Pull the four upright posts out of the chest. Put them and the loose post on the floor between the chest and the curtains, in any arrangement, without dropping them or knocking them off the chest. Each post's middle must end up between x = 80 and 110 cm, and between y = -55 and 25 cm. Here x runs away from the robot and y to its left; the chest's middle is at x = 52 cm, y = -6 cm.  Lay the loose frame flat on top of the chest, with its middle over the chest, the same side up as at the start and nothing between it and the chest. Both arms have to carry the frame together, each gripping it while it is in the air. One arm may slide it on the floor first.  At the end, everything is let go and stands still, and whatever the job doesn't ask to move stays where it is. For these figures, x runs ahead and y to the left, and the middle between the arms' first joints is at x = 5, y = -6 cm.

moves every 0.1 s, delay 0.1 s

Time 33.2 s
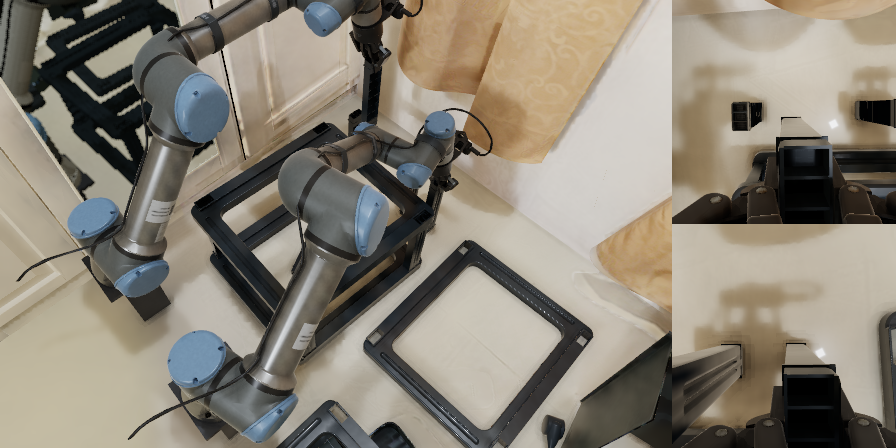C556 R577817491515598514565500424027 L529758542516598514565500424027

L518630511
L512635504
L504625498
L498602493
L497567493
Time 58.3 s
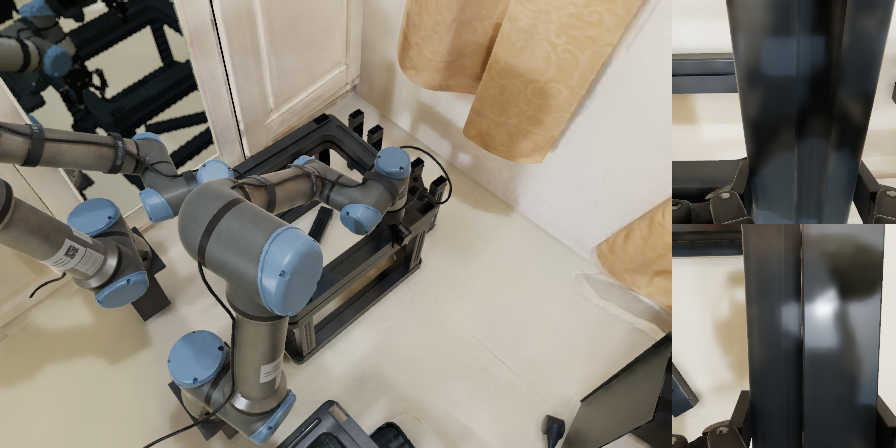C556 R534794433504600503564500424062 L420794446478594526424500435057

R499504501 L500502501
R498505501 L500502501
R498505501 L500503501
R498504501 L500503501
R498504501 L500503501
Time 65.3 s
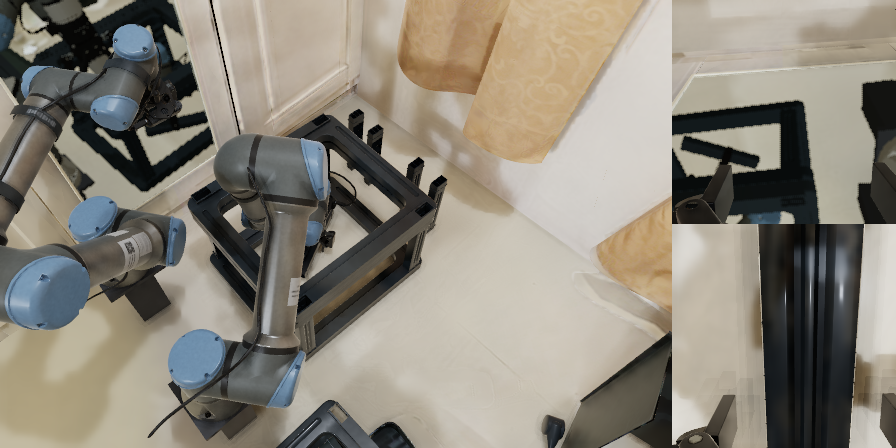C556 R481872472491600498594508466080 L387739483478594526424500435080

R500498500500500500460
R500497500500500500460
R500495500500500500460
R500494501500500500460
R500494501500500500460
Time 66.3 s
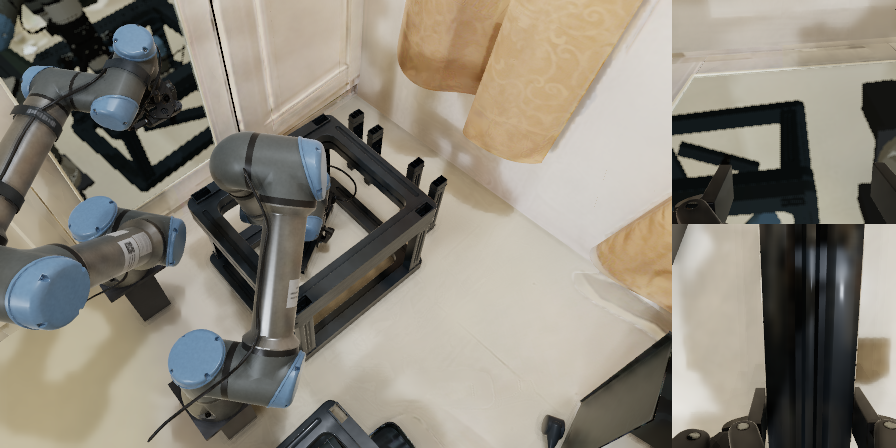C556 R482858471491600498594508466047 L387739483478594526424500435080

R515441486
R517439484500498500490
R516439484
R516439484
R516439484500499499490
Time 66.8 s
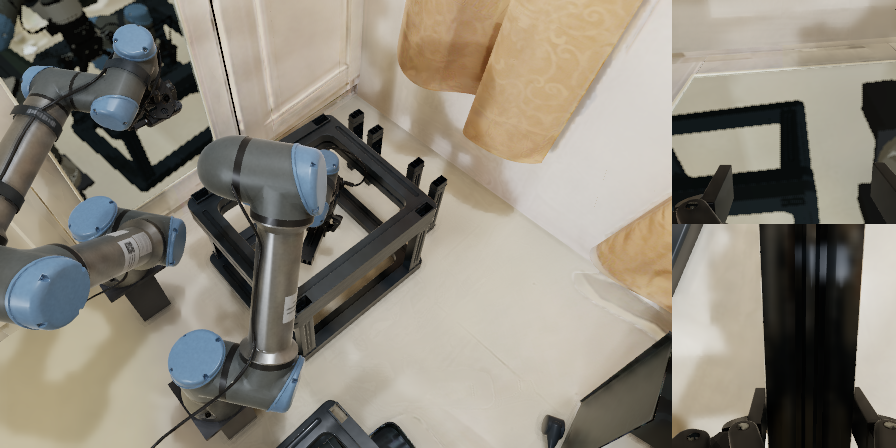C556 R488834465491600498594508468047 L387739483478594526424500435080

R517440483
R516439483
R517439483500499500490
R517439484
R523441484
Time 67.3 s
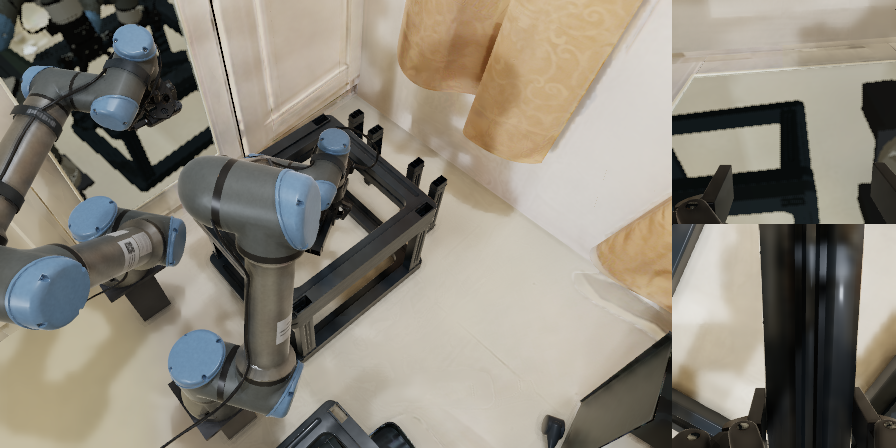C556 R495807457491600497595508470047 L387739483478594526424500435080

R526443484501499500490
R534447484
R537450484
R544455484
R547458484
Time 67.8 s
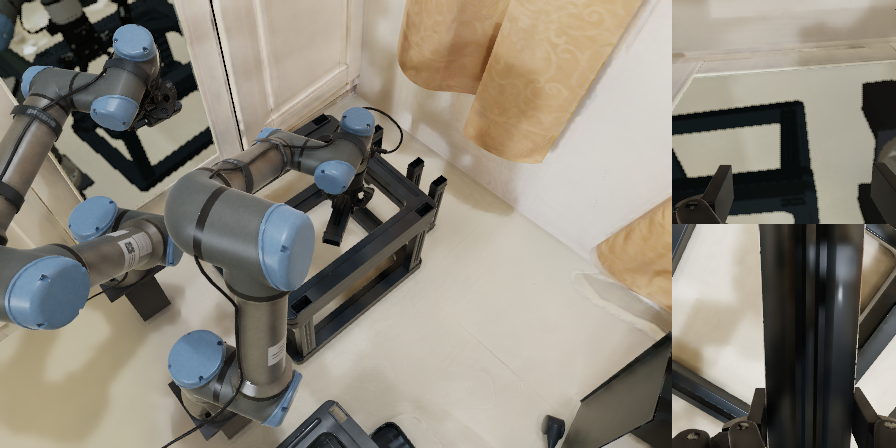C556 R509784450491600498595508471047 L387739483478594526424500435080

R551462485
R551463485
R552465485
R552466484
R551467485
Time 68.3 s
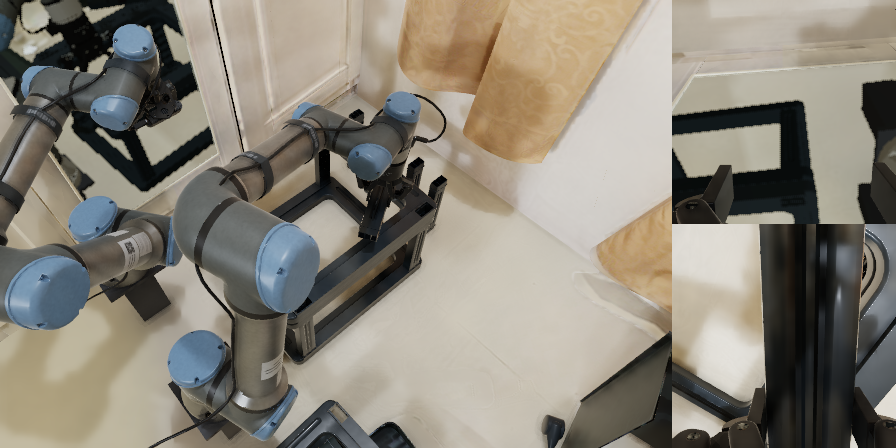C556 R532767443491600498595508471047 L387739483478594526424500435080

R550467485
R542472487
R535477489500499500490
R518489494
R508495497
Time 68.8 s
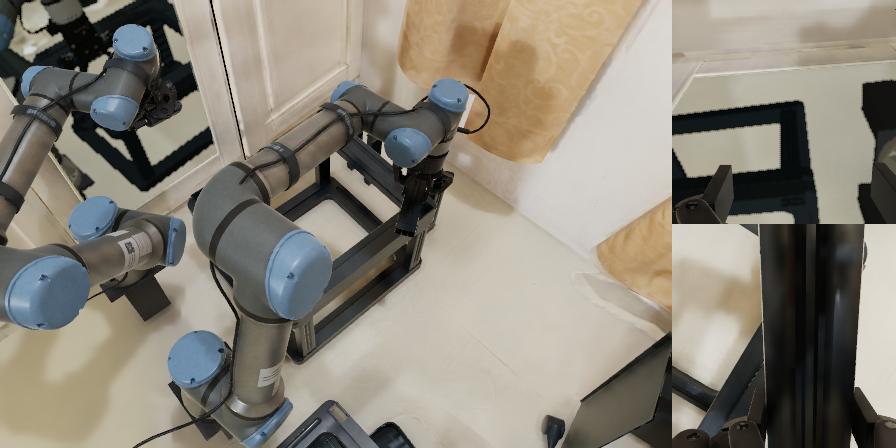C556 R550756438491600498596508472047 L387739483478594526424500435080

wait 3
R504502501
R514509505
R529521512
R546534517
R559547520
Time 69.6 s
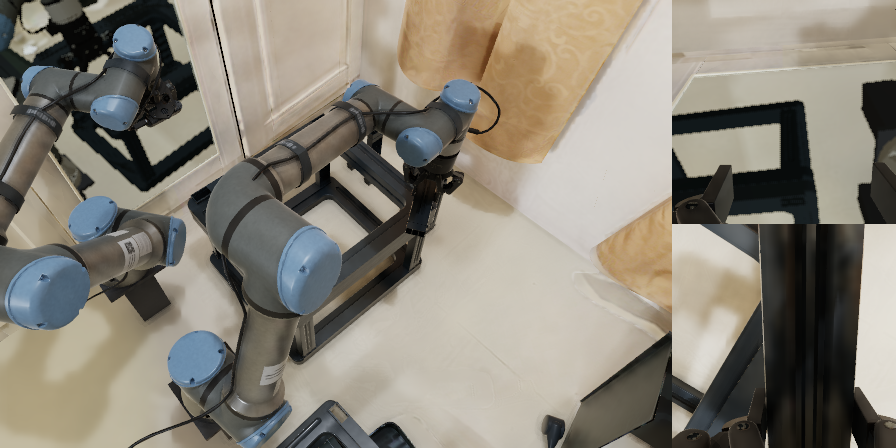C556 R558762442491600498596508472047 L387739483478594526424500435080

R569559519
R576574516
R580586511
R581598504
R578606495
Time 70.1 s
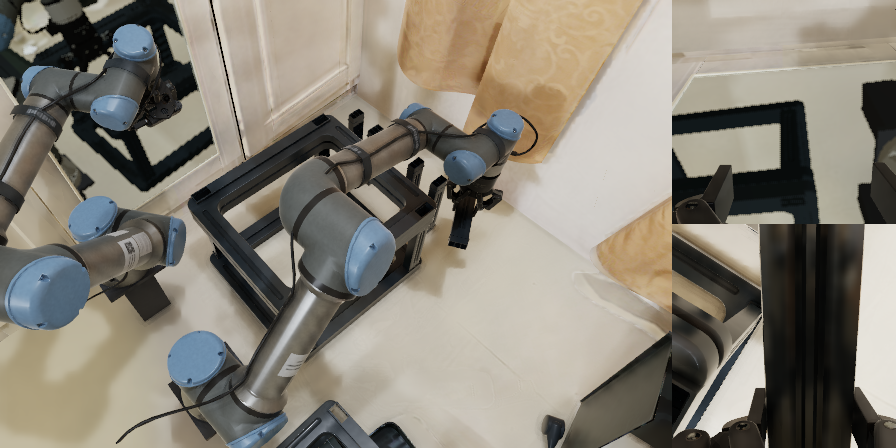C556 R591795449491600498596508472047 L387739483478594526424500435080

R572612486
R564615478
R554613472
R544607468
R534595468
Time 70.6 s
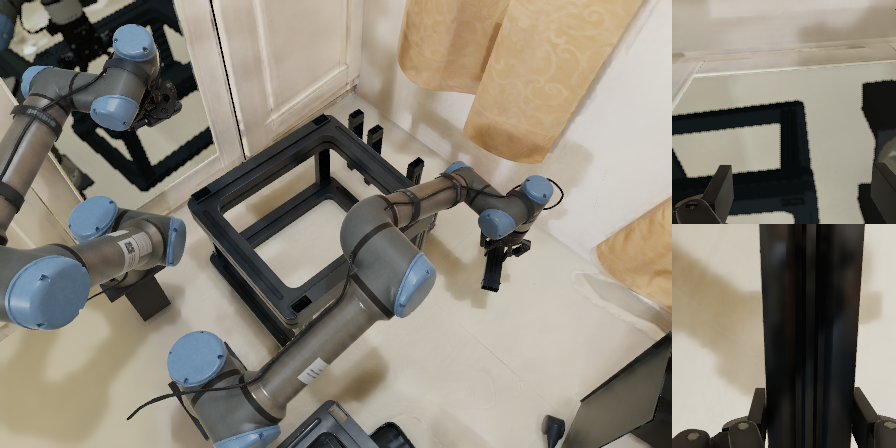C556 R619845440491600498596508472047 L387739483478594526424500435080

R525580470
R517560476
R509538484
R504517492
R501505497
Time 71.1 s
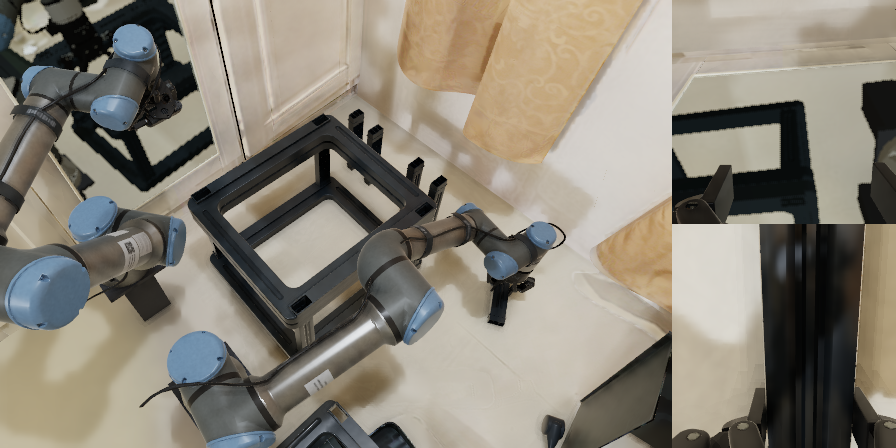C556 R626870431491600498596508472047 L387739483478594526424500435080

R501501498
R500501498
hold
R501500499499500500521
R500500499500500500521
R500495500500500500521
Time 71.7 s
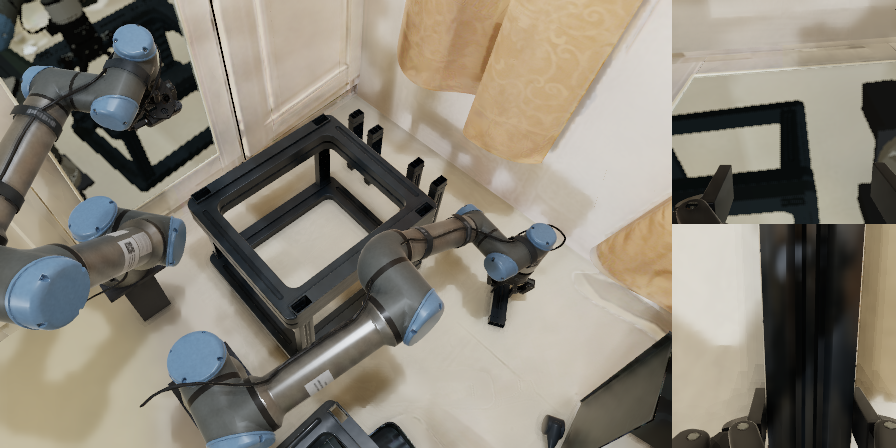C556 R627870430491600497596508472052 L387739483478594526424500435080

R499490500500500500517
R502473501
R501465500
R501452501
R501446501
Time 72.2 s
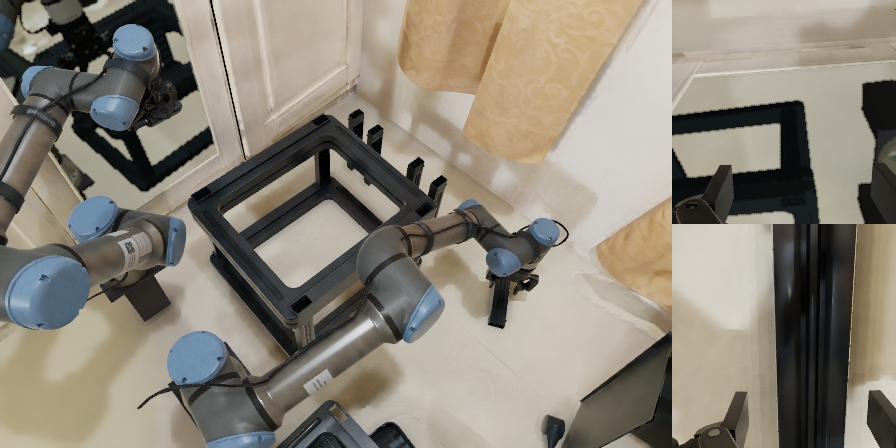C556 R626858430491600497596508472068 L387739483478594526424500435080

R501447501
R501453501
R501465501
R501473501
R501485501
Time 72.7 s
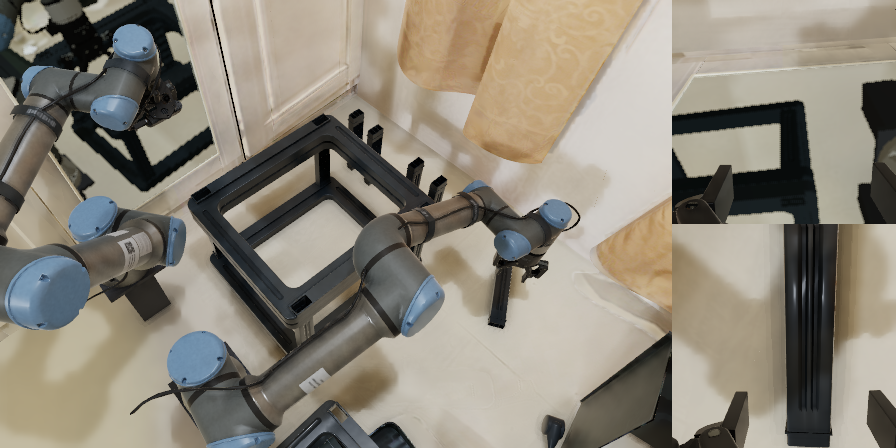C556 R626842430491600497596508472068 L387739483478594526424500435080

R501492501
R501496501
R501497501
R501497501
R501497501
R500498501
hold
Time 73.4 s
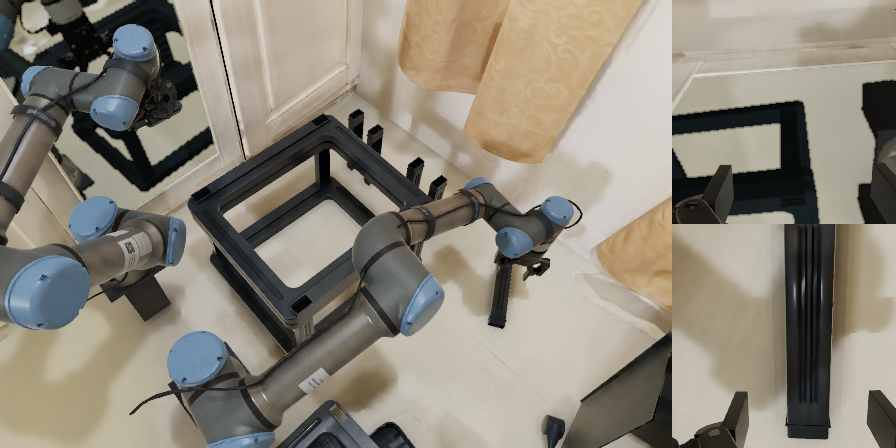C556 R627840430491600497596508471068 L387739483478594526424500435080

hold
hold
hold
hold
hold
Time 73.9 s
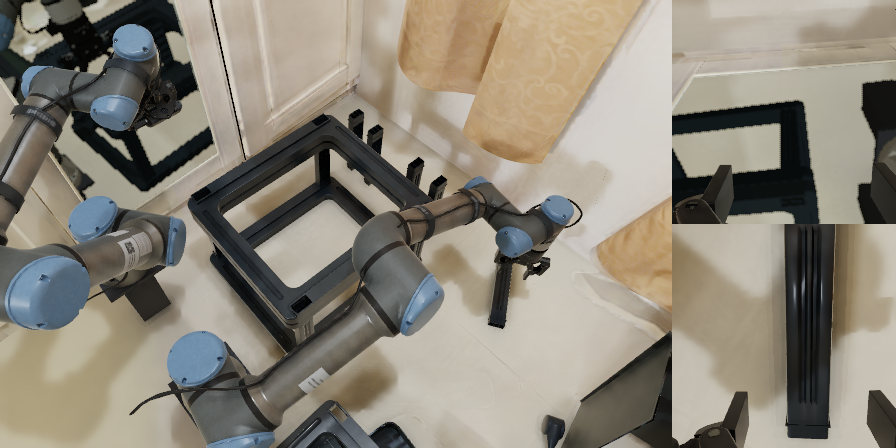C556 R627840430491600497596508471068 L387739483478594526424500435080

hold
hold
hold
hold
hold
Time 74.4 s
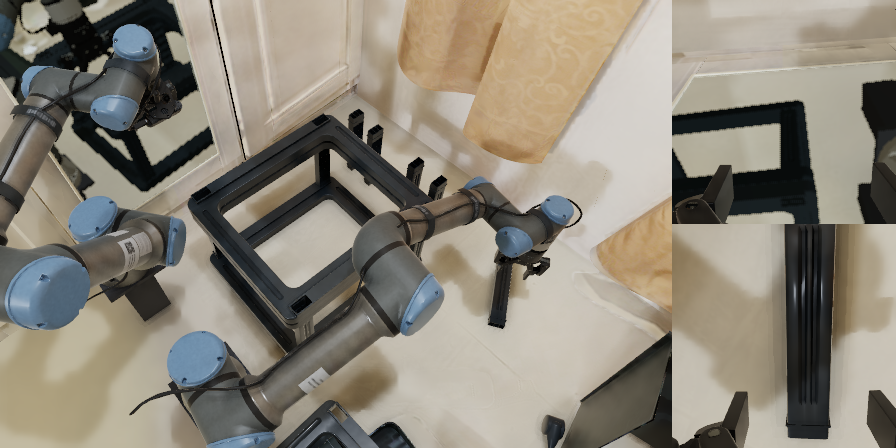C556 R626840430491600497596508471068 L387739483478594526424500435080

hold
hold
hold
hold
hold
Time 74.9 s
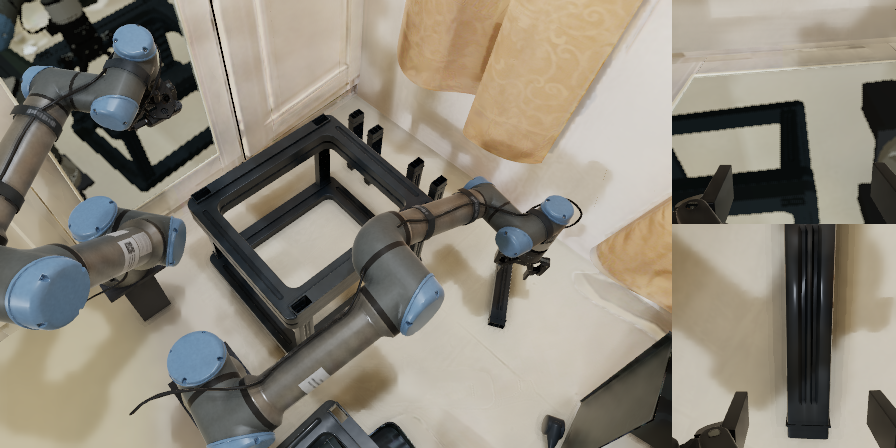C556 R626840430491600497596508471068 L387739483478594526424500435080

done
